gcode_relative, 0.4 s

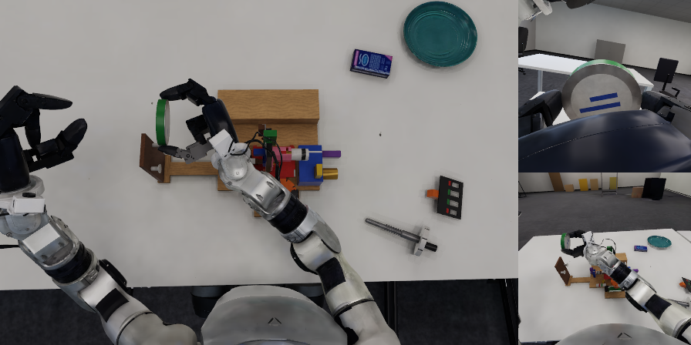R 364 185 244, -3 99 12, 99 1 17, 75, tips -23 36 119, -26 126 120, -53 46 56. L 318 262 390, 59 -79 -16, 47 18 87, 23, tips 7 68 123, 13 106 121, 51 52 62. Camera 147 23 832, 22 1 -98, 3 -100 0

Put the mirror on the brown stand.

T1 G91 G1 X-7.3 Y9.8 Z-20.1 A-1.7 B3.0 C0.5 S60.0
T2 G91 G1 X0.0 Y0.0 Z0.0 A0.0 B0.0 C0.0 S29.0
